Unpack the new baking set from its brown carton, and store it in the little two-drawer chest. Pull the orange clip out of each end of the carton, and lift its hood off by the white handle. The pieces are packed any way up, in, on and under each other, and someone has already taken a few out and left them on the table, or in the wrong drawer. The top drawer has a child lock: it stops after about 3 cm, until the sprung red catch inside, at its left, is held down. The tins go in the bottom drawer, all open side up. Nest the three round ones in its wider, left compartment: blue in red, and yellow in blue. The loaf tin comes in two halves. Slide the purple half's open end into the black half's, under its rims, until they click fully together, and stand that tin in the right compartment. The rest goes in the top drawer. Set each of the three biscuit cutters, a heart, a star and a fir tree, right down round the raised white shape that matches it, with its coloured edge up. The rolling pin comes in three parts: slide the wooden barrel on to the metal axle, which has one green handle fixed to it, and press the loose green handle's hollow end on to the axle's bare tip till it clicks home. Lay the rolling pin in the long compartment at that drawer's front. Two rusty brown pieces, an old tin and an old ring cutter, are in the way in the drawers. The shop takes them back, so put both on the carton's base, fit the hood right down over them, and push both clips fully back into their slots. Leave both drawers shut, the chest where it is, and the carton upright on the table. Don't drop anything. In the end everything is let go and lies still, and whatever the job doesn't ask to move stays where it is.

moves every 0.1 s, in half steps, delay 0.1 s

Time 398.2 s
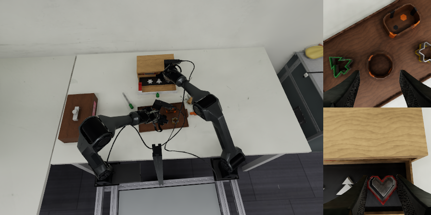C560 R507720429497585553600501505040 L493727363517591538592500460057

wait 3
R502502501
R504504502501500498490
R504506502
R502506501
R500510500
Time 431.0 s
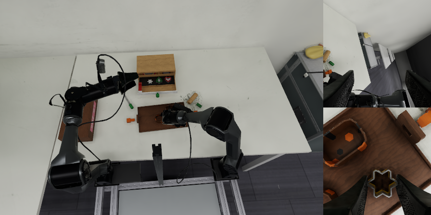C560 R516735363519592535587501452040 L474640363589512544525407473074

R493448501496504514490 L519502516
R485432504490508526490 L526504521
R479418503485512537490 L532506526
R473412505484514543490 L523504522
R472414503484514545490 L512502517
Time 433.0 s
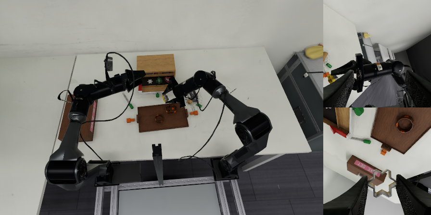C560 R501681369431572509531540414039 L480640366589512544526407473074

R472400498486510549490
R472398498488510550490
R472396498488510550490
R474396499488510550490
R475396502488512550490
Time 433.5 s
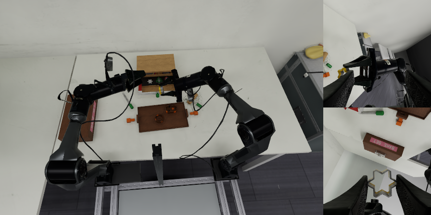C560 R497668370415552509512537408039 L480640366589512544526407473074

R478398501489512548490
R478400501489512548490
R479396503487514551490
R478392505486516555490
R486418502490512540490
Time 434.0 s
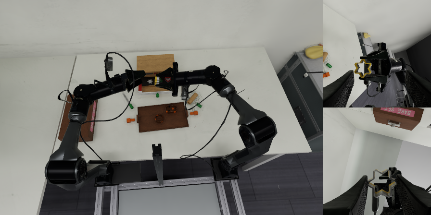C560 R492650372404522515491526404039 L480640366589512544526407473074

R492446498496506522490
R496468494501502512490
R497476492503500508490
R497478492503500508490
R496478489504498506490
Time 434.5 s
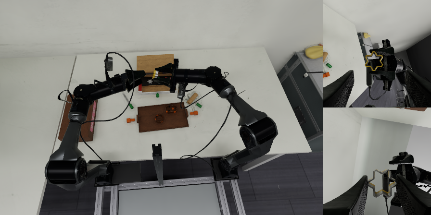C560 R492645373403514518485522404039 L480640366589512544526407473074

R497482492
R498488495
R499492497
R500494500
R500496500
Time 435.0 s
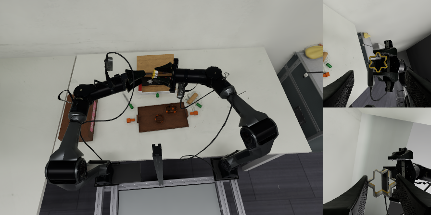C560 R491643372402512518485523404039 L480640366589512544525407474074

hold
hold
L520504509500500500492
L534506518499500502492
L537506519499498502487
L533506520501498503486
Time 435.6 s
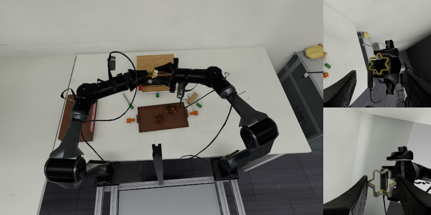C560 R491643372402512518485523404039 L483641368589512544526407474065

L530506516501498503490
L526506514
L520506509
L516504508
L516502508
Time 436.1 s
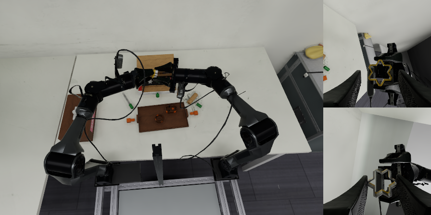C560 R491643372402512518485523404039 L489642371588513545527407475054

L518502508
L518502508
L516502508
L511502505
L506500501
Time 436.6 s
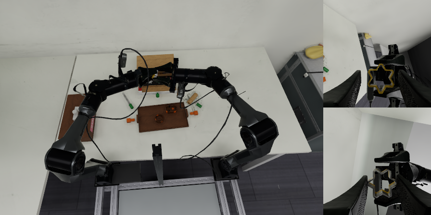C560 R491643372402512518485523404039 L491642372588513545527407475054

hold
hold
L503500499502502501492
L503500499502502501492
L503500499502502501485
